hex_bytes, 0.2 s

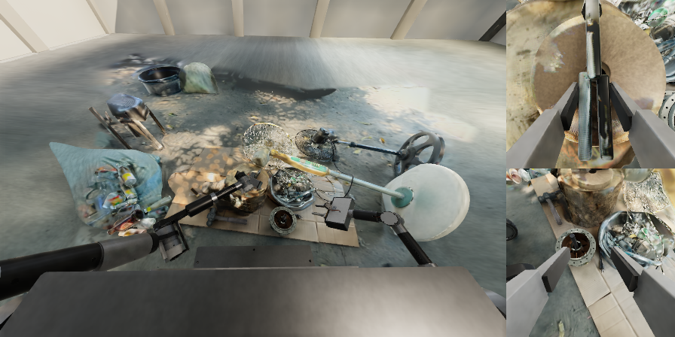R 335 738 299, -58 71 41, 58 0 82, 45. L -4 807 522, 20 87 45, 88 3 -47, 31. Base. Camera 1085, 0 79 62, 100 1 0

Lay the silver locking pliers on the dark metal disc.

80080080080080080075080280680B800800800FFF800800800
